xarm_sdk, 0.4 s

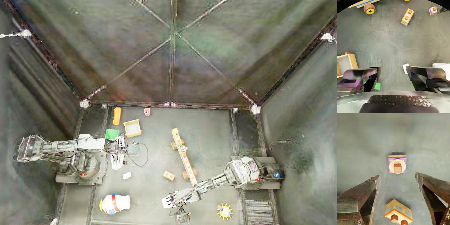R -160 -47 50, 1 -3 -100, -32 95 -3, 51. L 20 214 231, 2 -30 -95, -100 -4 -1, 50. Camera -219 11 1244, 44 0 -90, 3 -100 2
right.set_servo_cartesian([-160.0, -47.4, 49.6, -178.4, 0.1, -161.5])
right.set_gripper_position(834)
left.set_servo_cartesian([19.6, 214.4, 231.2, -179.4, -17.7, -87.7])
left.set_gripper_position(818)

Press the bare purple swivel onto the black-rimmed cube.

right.set_servo_cartesian([-162.3, -47.4, 38.4, -178.7, -0.4, -162.1])
right.set_gripper_position(850)
left.set_servo_cartesian([19.7, 214.4, 231.5, -179.4, -17.7, -87.6])
left.set_gripper_position(832)
